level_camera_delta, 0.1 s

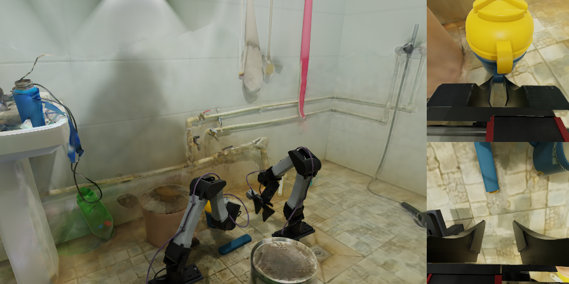R 251 846 1276, -52 82 -23, -41 0 91, 68. L 38 884 1266, -22 36 91, 97 3 23, 20. Camera 958, 0 32 95, 100 0 0

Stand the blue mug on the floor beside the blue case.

R500500500500500500501 L497517496505497498480
